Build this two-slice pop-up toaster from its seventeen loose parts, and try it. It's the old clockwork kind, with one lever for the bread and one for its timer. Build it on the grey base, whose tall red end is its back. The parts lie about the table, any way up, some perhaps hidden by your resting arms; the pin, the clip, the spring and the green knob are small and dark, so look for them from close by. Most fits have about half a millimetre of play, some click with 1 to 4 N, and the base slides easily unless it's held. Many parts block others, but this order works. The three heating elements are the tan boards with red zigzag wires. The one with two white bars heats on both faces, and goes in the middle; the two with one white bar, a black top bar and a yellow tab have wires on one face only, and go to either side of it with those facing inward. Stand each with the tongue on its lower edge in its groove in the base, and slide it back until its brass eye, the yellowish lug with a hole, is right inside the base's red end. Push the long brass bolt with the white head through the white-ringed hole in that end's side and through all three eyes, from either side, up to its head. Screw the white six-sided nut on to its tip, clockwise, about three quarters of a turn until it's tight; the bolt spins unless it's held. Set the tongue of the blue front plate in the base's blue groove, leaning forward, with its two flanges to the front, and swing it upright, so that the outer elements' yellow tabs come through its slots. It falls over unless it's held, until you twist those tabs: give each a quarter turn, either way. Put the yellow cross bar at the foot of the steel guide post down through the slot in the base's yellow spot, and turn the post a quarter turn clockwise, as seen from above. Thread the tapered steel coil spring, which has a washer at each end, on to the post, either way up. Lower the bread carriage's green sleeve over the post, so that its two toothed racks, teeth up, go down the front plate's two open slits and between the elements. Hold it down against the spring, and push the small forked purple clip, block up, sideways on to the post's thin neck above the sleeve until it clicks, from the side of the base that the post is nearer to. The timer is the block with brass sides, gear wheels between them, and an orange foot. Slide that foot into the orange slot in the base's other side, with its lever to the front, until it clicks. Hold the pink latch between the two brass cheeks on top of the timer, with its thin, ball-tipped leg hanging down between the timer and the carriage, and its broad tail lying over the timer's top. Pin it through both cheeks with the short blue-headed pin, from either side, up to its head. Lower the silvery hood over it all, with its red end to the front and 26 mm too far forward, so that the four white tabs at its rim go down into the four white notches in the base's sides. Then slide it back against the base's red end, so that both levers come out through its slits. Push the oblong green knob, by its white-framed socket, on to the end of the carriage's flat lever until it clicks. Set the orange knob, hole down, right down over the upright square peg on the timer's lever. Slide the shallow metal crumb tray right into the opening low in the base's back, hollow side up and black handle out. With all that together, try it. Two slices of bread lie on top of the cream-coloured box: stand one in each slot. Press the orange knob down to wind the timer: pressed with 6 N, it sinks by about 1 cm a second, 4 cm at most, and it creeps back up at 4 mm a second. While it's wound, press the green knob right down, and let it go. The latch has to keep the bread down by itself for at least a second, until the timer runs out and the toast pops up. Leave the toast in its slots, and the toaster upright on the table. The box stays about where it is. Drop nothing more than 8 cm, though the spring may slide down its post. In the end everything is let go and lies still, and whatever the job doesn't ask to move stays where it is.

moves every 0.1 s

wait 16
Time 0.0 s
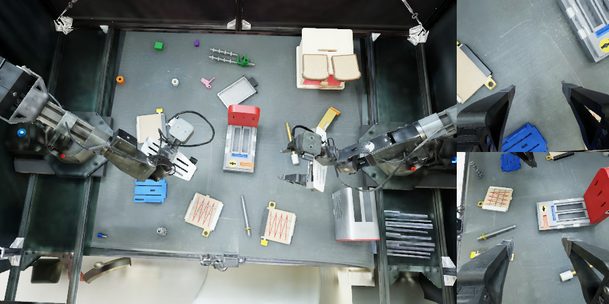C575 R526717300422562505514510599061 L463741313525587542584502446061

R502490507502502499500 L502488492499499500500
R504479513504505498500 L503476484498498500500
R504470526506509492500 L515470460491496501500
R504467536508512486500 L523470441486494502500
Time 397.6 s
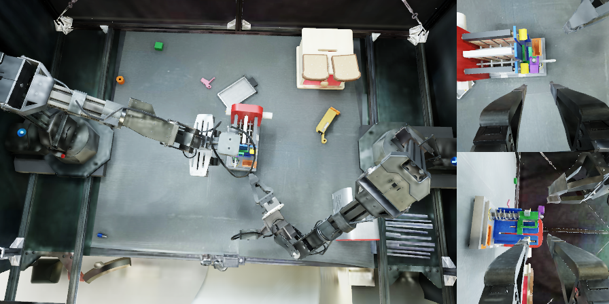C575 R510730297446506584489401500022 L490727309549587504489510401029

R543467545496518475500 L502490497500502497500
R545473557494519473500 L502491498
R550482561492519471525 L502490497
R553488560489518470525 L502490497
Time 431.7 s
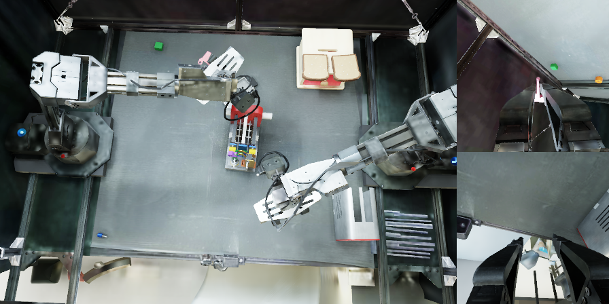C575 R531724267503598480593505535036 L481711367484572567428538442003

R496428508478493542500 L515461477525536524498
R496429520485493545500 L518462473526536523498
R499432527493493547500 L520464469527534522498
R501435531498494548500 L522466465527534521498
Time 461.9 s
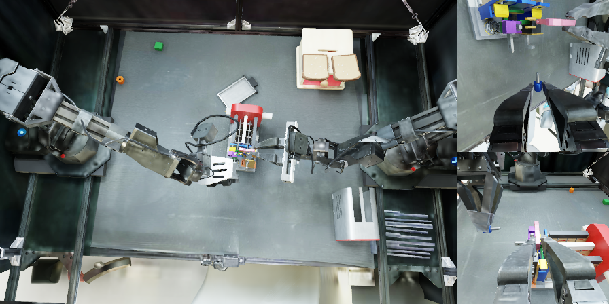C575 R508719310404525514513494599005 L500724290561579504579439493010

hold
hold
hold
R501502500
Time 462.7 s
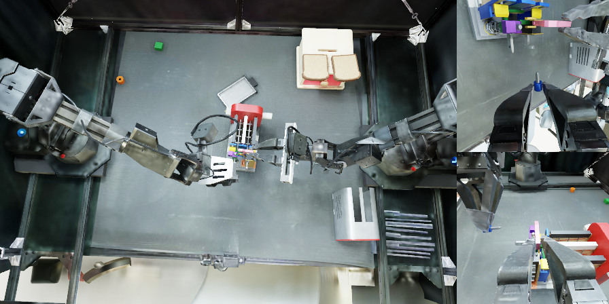C575 R507720309404524513512495599005 L500724290561579504579439493010

R502506500
R502508501
R502508501
R502508501
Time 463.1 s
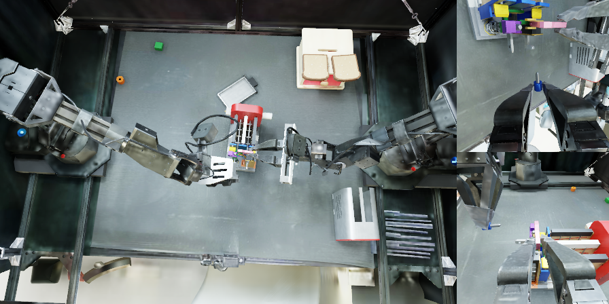C575 R507722309404524513512495599005 L500724290561579504579439493010

R502508501
R502508501
R503509501
R503509501
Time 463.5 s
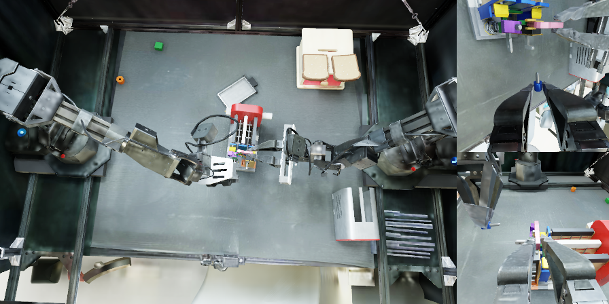C575 R507723309404523513512495599005 L500724290561579504579439493010

R504510501
R503510501
R503510501
R504511501
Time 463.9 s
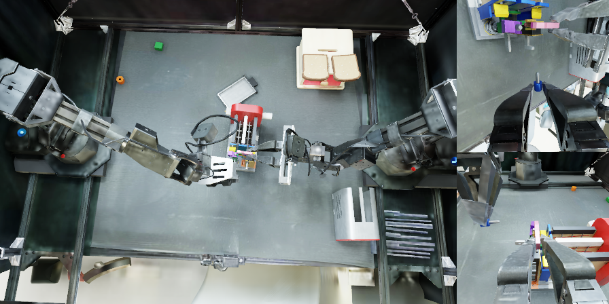C575 R507724309404523513512495599005 L500724290561579504579439493010

R504511502
R504510501
R504508502
R504507502
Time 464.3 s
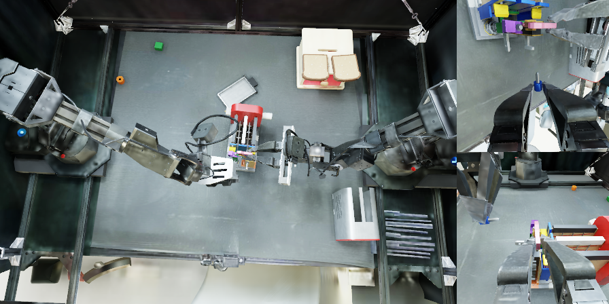C575 R507725309404523513512495599005 L500724290561579504579439493010

R504507502
R504507502
R504507502
R504507502
R504507502
R504506502
R504506502
R502504502
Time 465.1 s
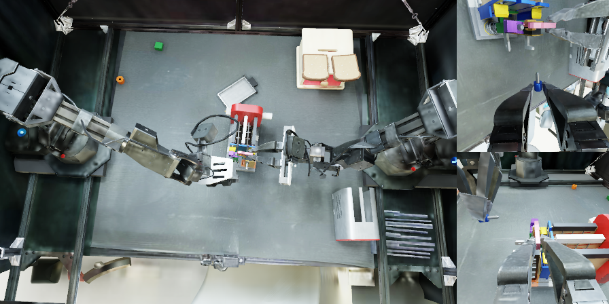C575 R507726309404523513512495599005 L500724290561579504579439493010

R502503501
R502503501
R502504502
R502504501
R502504501
R502504502
R502504501
R502504502
R502503502
R502504502 L501487501
R502504502 L503474502
R502503502 L504467504501501508491
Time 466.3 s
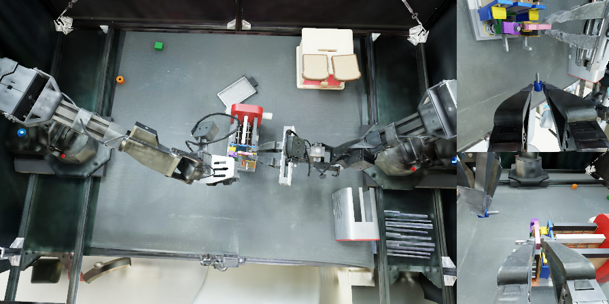C575 R507726309404524513512495599005 L500720291559580505580441492010

R502504502 L504465506501501515491
R502504502 L502494508499503522491
R502503502 L502523506497505526491
R502503502 L501535509497505522491
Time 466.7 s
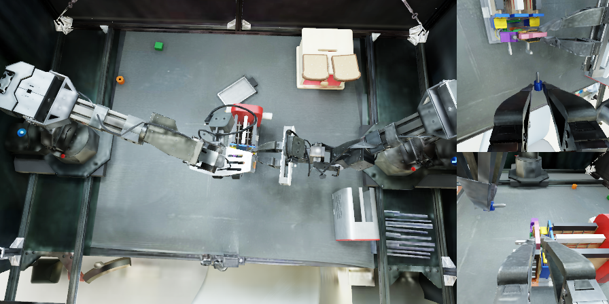C575 R507726309404524513512495599005 L501718293540591504591460488010

R502503502 L500534510497504516491
R502503502 L500525509497502508491
R502503501 L500518508498501504491
R502503501 L500509504
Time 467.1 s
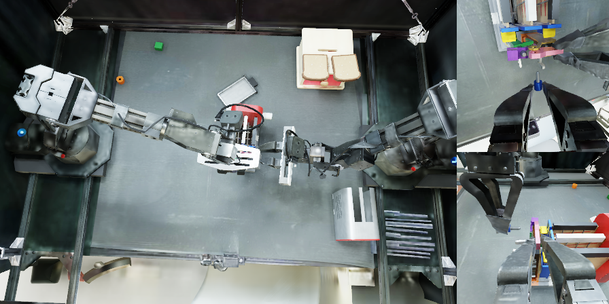C575 R507726309404524513512495599005 L502728297528596500595473487010

L498507501
R501502501 L497504499
R501502501 L497503498
R501501501 L496503499
R501501501 L497503500
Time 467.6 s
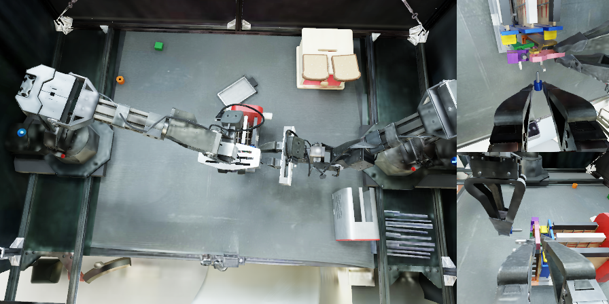C575 R507726309404524513512495599005 L502729298527596500595473487010

R501502502 L497501499
R501501502 L498501499
L498502500
L498501500
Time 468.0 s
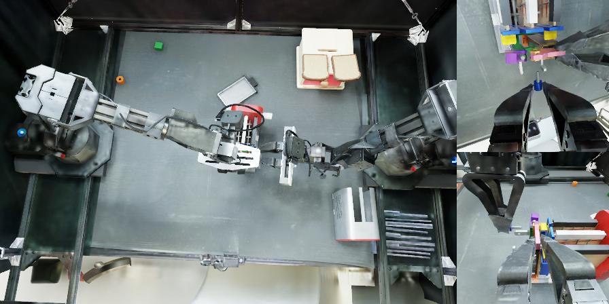C575 R508727309404525513512495599005 L502729298527596500595473486010

L498501499
L498501500
R499498501 L498501499
R499498501 L498502499
L498502500
L498501499
L498501499
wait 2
R500500500501500501496
R500501500
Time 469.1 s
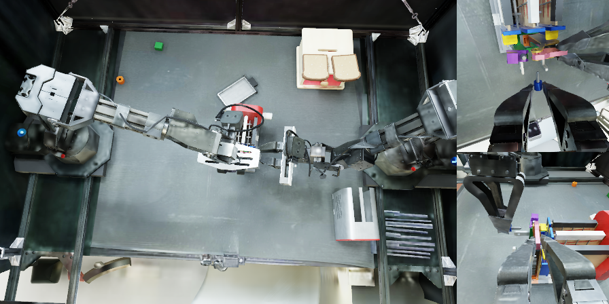C575 R508727309404525513512495599005 L502729298527596500595474486010

R500503500501500502496
R500504499
R501504499
R501503500
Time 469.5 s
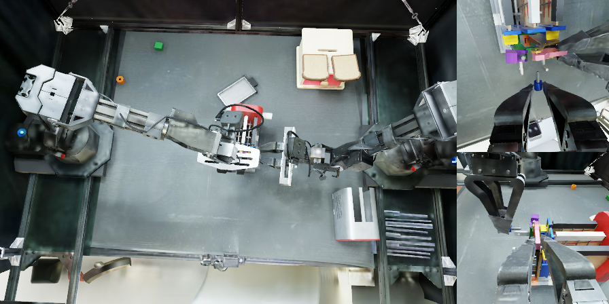C575 R508727309403522513513495599005 L502729298526596500596474486010

R501503499
R501504500
R501504500
R501503500
R501503500
R501503500
R501503500
R501503499
R501503500
R501503499
R501503500
R501503499
R501503499
R501503499
R501504500499500499496 L500499502
R501504501498499499495 L500499504
R501503502 L500499504
R500501502 L501499506501499499491
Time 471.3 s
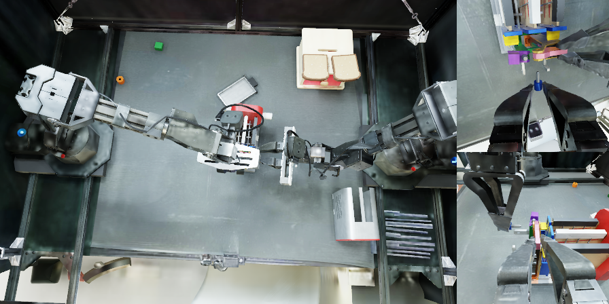C575 R508728310404523512512496599005 L501730298526597500596474485010

L501498508
L501498507
L501498505
L501497503
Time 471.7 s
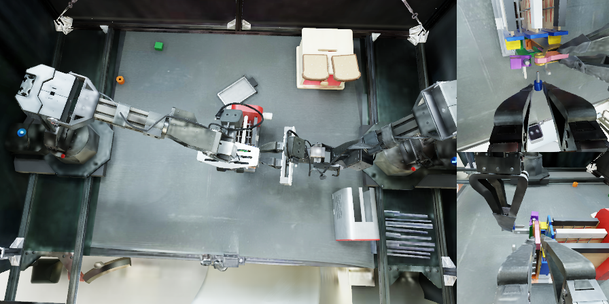C575 R508728310404524512512496599005 L501730299526597501596474485010

L501497503
L501497502
L501497502
L502497502
L502497502
L502496503
L501497502
L502497502
L502496502
L501497502
L501497502
L502496502
L502496504499498500491
L502496506498498500491
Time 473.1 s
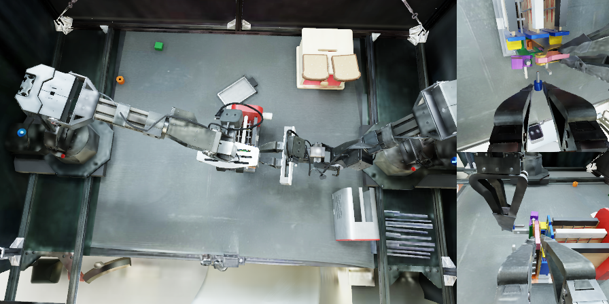C575 R508728310404524512512496599005 L501730300525597501596475486010

L503496507
L503495504
L503495502
L503495501
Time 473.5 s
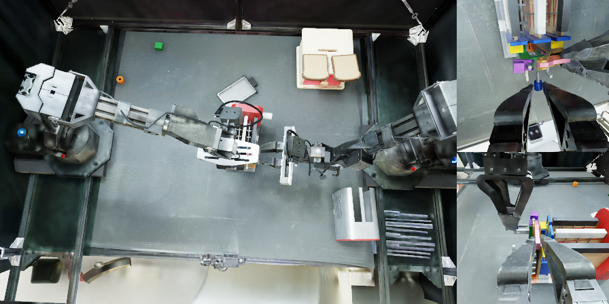C575 R508728310404524512512496599005 L501730301525597500596475487010

L503495501
L503495502
L503495501
L503495502
L503495502
L503495501
L503495501
L503495502
L503496502
L503496501
L503497500
L502498500
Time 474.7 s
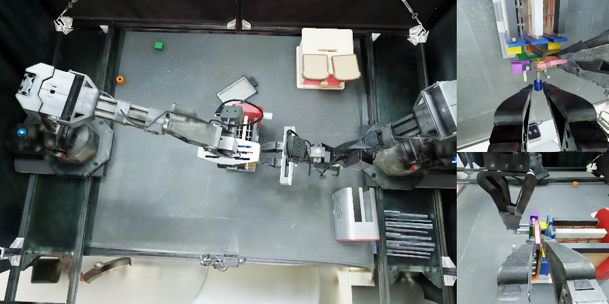C575 R508728310404524512512496599005 L502729301526597500596474488010

L500499499
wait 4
L500500501
L501500503
L501500502
hold
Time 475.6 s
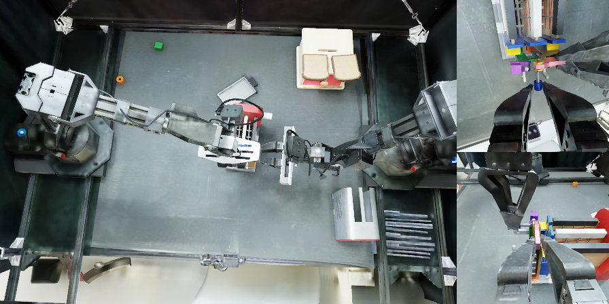C575 R508728310404524512512496599005 L502729301526597500596474488010

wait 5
L499501502
L500501503
L500501505
L500500504
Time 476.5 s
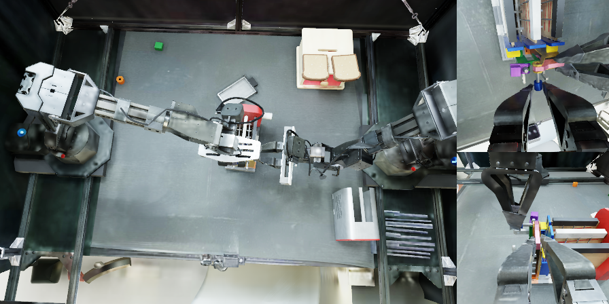C575 R508728310404524512512496599005 L502729302526597500596474488010

L500501504
L500501504
L500501505
L500501506
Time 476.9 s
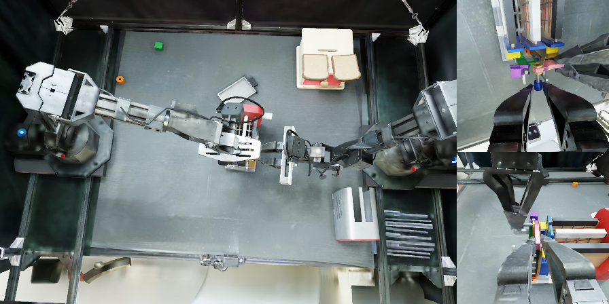C575 R508728310404524512512496599005 L502729303526597499596474487010

L500501507
L501501508
L500501508
L500500508
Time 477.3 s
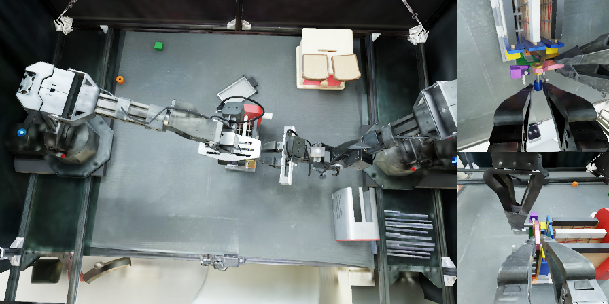C575 R508728310404524512512496599005 L502729303526597499596474487010

L500501507
L500501507
L500501507
L500501507
L500501507
L500501507
L500501507
L500501507
L500501507
L500501506
L500500505
L500500504
